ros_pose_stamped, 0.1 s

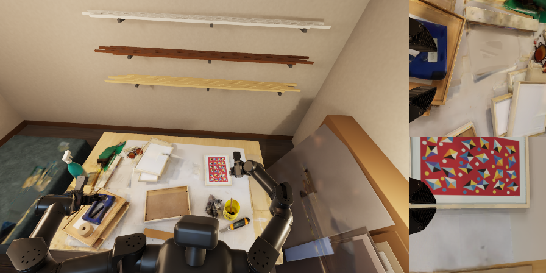R 614 -228 103, 40 2 -91, 6 -100 0, 5. L 352 624 168, 53 -15 -83, -12 -99 10, 51. Camera -122 -14 1241, 70 1 -71, 5 -100 4
right_pose: {position: {x: 0.6144, y: -0.2284, z: 0.1029}, orientation: {x: -0.978, y: -0.028, z: -0.207, w: 0.007}}
right_gripper: {position: 0.0047}
left_pose: {position: {x: 0.3521, y: 0.6240, z: 0.1681}, orientation: {x: 0.957, y: -0.043, z: 0.281, w: 0.066}}
left_gripper: {position: 0.0515}

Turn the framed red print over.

right_pose: {position: {x: 0.6086, y: -0.2279, z: 0.0882}, orientation: {x: -0.974, y: -0.028, z: -0.223, w: 0.009}}
right_gripper: {position: 0.0153}
left_pose: {position: {x: 0.3786, y: 0.5630, z: 0.1767}, orientation: {x: 0.956, y: -0.025, z: 0.275, w: 0.098}}
left_gripper: {position: 0.0519}
